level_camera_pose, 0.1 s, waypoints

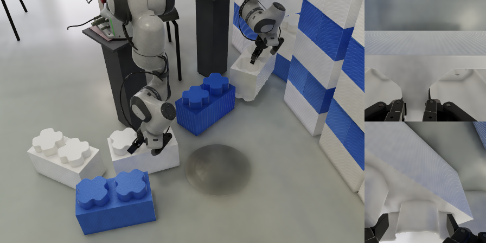R -267 1190 1106, -50 82 28, -48 0 -87, 88. L 336 1150 1667, -24 96 14, -51 0 -86, 26. Camera 1367, -3 69 72, 100 5 0
R433797526450582528452500413088 L584787667476596514449500414026

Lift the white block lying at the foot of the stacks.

R437792525450582527452500412088 L586779670476596514449500414000
